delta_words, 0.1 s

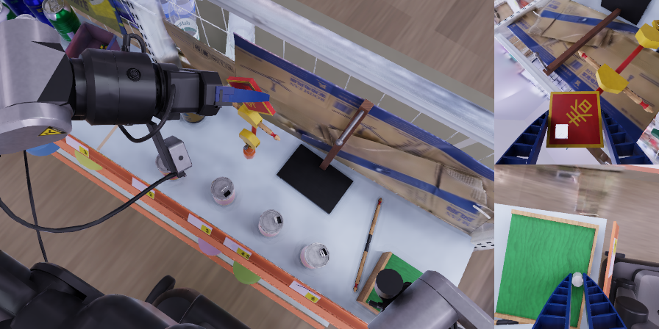R 312 786 -87, 32 94 -13, -39 1 -92, 15. L 2 479 257, 84 49 22, -54 71 45, 65. Camera 843, 0 96 29, 100 0 0

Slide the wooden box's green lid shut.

R left 1 near 1 open 25 L right 0 tipaway 0 close 41
